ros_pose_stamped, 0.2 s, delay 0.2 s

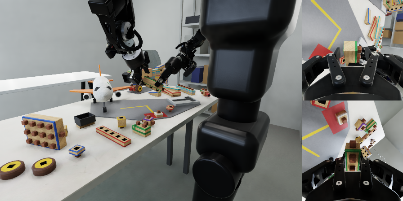R 331 -1 136, 11 80 -59, -69 48 53, 32. L 365 42 174, 25 -69 -68, 8 -69 72, 59. Camera -131 587 296, 62 -73 -29, -77 -64 0
right_pose: {position: {x: 0.3307, y: -0.0007, z: 0.1362}, orientation: {x: -0.312, y: 0.834, z: 0.401, w: 0.215}}
right_gripper: {position: 0.0320}
left_pose: {position: {x: 0.3651, y: 0.0420, z: 0.1743}, orientation: {x: 0.913, y: 0.086, z: 0.098, w: 0.387}}
left_gripper: {position: 0.0594}

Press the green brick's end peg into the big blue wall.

right_pose: {position: {x: 0.3302, y: -0.0003, z: 0.1365}, orientation: {x: -0.312, y: 0.834, z: 0.401, w: 0.215}}
right_gripper: {position: 0.0000}
left_pose: {position: {x: 0.3681, y: 0.0312, z: 0.1624}, orientation: {x: 0.913, y: 0.086, z: 0.098, w: 0.388}}
left_gripper: {position: 0.0588}
